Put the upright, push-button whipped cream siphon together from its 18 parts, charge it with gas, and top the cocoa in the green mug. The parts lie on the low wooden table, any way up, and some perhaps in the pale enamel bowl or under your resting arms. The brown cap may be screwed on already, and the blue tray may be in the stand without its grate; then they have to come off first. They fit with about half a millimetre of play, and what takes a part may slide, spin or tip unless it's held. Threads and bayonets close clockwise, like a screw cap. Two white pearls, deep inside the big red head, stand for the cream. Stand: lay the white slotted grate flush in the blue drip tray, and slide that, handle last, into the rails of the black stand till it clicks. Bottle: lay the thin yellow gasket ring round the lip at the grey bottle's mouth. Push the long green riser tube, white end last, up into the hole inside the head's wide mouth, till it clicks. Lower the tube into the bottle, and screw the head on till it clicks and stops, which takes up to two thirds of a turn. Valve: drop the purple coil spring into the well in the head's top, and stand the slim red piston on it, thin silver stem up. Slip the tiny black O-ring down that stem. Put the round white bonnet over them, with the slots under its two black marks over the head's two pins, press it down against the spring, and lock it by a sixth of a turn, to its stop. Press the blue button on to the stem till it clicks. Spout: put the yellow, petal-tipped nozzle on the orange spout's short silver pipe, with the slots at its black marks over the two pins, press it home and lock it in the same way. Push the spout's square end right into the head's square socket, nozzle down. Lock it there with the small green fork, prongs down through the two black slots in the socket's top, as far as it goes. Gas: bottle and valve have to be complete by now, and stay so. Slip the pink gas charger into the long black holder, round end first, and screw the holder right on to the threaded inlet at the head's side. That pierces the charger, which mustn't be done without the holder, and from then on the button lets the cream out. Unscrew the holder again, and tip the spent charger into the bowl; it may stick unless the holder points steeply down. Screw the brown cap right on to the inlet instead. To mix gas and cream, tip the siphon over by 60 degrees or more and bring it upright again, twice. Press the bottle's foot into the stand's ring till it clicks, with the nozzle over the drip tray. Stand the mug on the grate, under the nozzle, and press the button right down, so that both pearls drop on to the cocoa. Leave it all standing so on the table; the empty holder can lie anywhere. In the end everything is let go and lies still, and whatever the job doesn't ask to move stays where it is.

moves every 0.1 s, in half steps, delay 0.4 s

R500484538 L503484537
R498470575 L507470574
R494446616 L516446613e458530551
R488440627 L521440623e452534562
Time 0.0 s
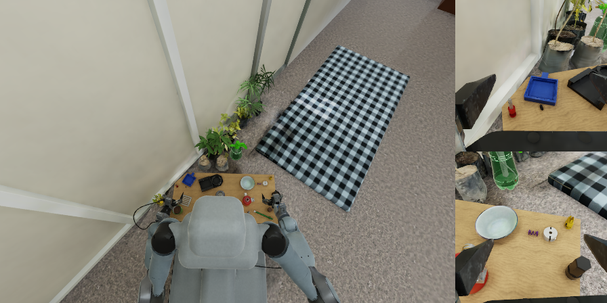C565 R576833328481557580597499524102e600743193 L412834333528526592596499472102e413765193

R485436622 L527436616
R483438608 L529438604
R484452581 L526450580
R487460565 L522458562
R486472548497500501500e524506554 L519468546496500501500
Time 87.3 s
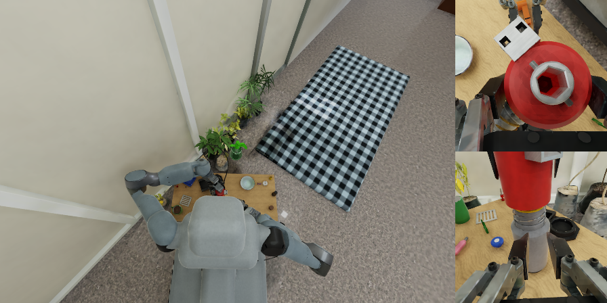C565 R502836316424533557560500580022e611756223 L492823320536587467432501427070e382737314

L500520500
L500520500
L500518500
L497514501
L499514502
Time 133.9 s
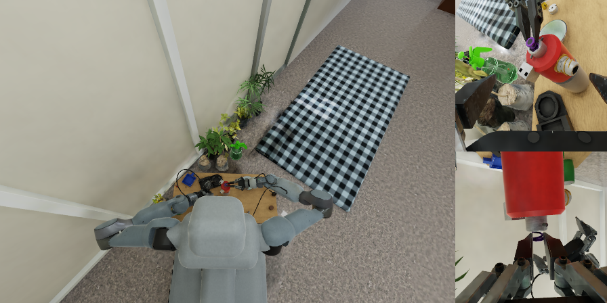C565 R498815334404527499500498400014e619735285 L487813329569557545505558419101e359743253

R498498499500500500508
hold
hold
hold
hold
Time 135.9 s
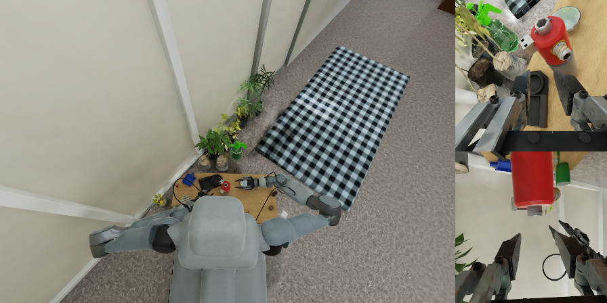C565 R514811334404528500500498400042e624731276 L476812322551563559543541419026e357739244

R499496502e499512489 L460514508490468492500
R499496502e499514489 L455522508488466492500
L451526514490466492500
L427544524487452489500
L402562535484440484500
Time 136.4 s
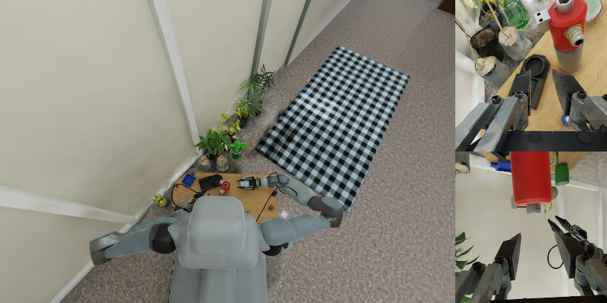C565 R515809333404528500500498400042e625730275 L468814322539566564565529430025e360741237

L389574544487440487500
L384578546490444491500
L385580542494448492500
Re499512489 L381578541496452492500e534536480
Re499514489 L381580537498456493500e531532483
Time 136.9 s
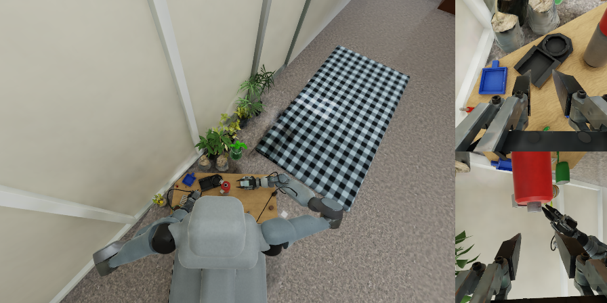C565 R515809333404527500499498400042e625732273 L449827329518571568592513462025e366747226

L376574537502458494500
L387570524502462494500
L393562518503466497500
L417548511505474497500
L435536506505482497500
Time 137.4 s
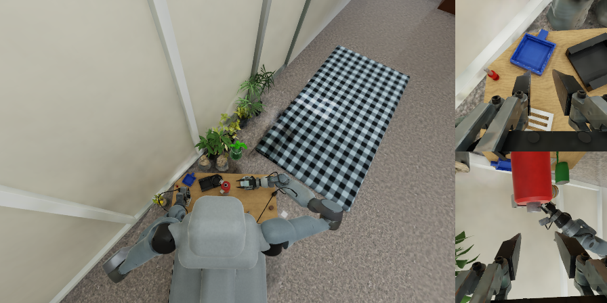C565 R515809333404527500499498400042e624733272 L421846338496573569600503502025e374756219

L465520503503490499500
L485506501
L499498504
L499498504
L499498504
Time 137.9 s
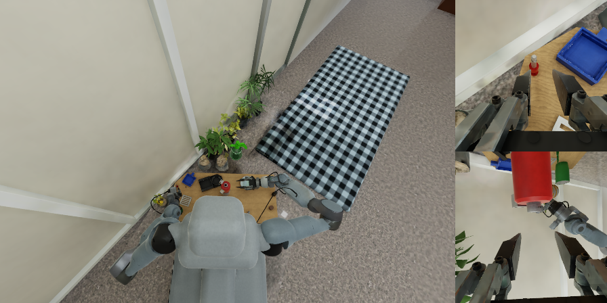C565 R515809333404527500499498400042e624733272 L403857340484571569598500522025e380761217

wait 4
L496510511
L493520521
L495524522
L498520514
L499516510
L501514511
L501512511
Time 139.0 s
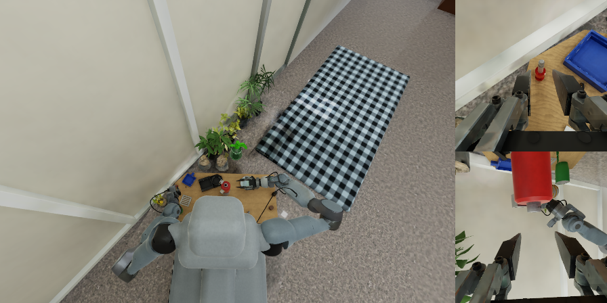C565 R515809333404527500499498400042e624733272 L401859344484570569597500523025e381763219

L501512509
L501512509
L501512509
L502508507
L501504503500502500475
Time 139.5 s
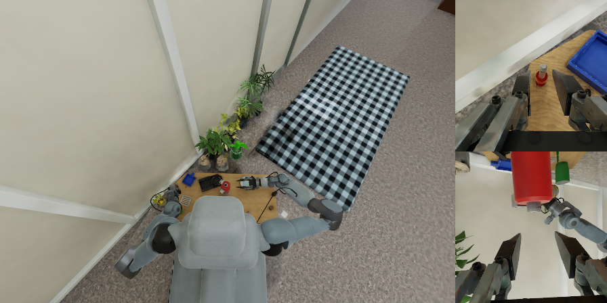C565 R515809333404527500499498400042e624733272 L400862347484571569597500523025e382766221

L503502499498502499475
L503502499500502500484
L501500498500500500493
L501500498499500502493
L503500499499500502493
